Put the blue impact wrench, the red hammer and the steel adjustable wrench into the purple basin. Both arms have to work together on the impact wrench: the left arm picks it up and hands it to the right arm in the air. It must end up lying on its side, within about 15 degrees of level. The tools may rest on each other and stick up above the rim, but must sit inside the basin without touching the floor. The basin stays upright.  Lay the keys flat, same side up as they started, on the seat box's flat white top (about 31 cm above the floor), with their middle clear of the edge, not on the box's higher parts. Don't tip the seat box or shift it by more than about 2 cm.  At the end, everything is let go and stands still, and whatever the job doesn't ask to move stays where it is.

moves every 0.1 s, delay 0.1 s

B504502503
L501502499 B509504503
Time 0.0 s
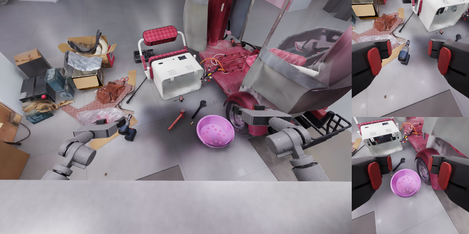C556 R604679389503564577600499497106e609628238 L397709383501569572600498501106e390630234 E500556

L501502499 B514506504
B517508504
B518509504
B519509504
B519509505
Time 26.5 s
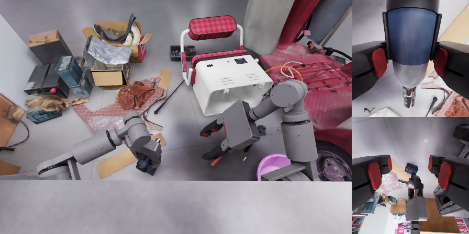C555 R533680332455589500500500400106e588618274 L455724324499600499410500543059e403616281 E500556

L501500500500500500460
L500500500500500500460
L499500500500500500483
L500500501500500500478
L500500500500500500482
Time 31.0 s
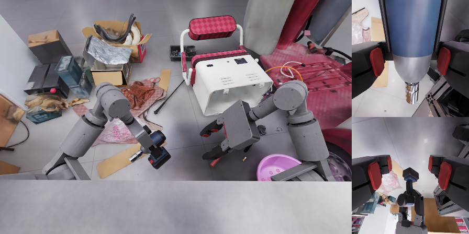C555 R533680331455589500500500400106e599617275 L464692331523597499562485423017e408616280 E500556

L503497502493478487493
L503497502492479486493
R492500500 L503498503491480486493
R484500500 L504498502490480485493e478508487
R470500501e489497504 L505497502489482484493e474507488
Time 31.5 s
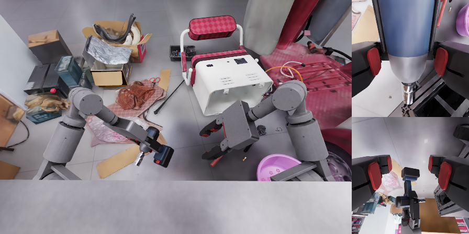C555 R531680332455590500500500400106e597617276 L465691333546589499580459456017e399621273 E500556

R461501501e485496506 L504497502488483483493
R453500500 L504497502488484482493
R451501500500500501500 L505498502487485482493
R450500500 L505498502489488480493
R450500501 L505497503491491478494e480499497
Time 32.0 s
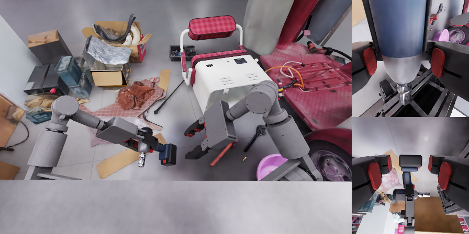C555 R512681332455589500500500400106e588615278 L466691333568573499573432489017e391623268 E500556

R452500501500501500500e483486513 L504497504495496477495e476494506
R455500501e488485515 L504497504499499476500
R467500500 L503497504500499482500
R477500500 L501495506500499488496
R488500500e499493507 L501496503500500494496
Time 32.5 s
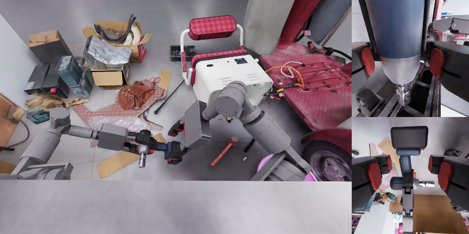C555 R488681332455589500499500400106e579610283 L468692334591542499542409500014e381619273 E500556

R497500500e504495506 L501496503
L502497501
L501498500
L501498500
hold
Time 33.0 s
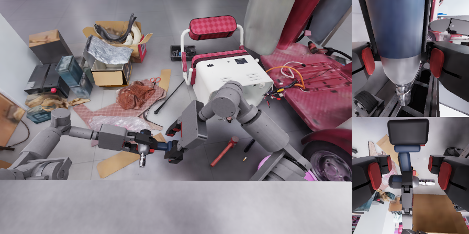C555 R486681332455589500499500400106e579608284 L468691335592539499539408500014e380617276 E500556

hold
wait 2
R496506507500499500500
R492511514500498500500
R484525513
R476538509501498500500e491490506
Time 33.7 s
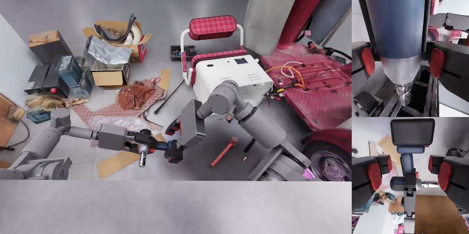C555 R484685336455589500500500400106e577606286 L468691335592539499539408500014e380617276 E500556

R477540505e491491505
R480536503
R485528501
R487521500
R493511500500500500460e497495503
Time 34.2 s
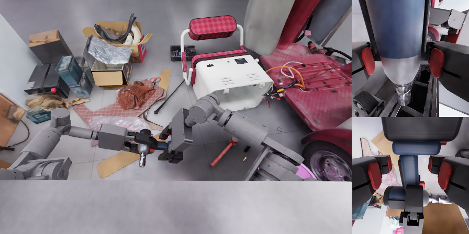C555 R475703338455589500502501400106e571603286 L468691335592539499539408500014e380617276 E500556

R497502499500500500460e502497504
R499499500500500500460
R499500500500500500460
R500501500500501500473
L499502500
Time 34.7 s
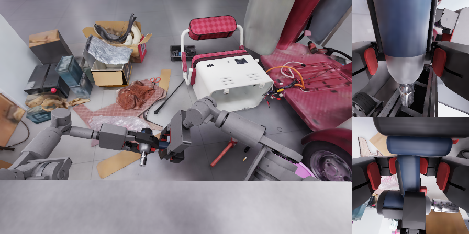C555 R474705338456590500502501400016e570601287 L469690335593538499538407500013e380617276 E500556

R500500500500500500486
R500500500499500500491
hold
hold
L499502500
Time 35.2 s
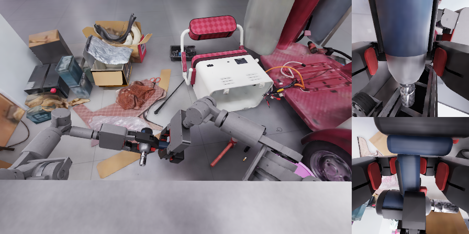C555 R473705337455590499502500400010e569601287 L469690335593537499537407500012e380617276 E500556

hold
hold
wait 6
L499501499500500500540
L499501499500500500540
L499502500500500500540
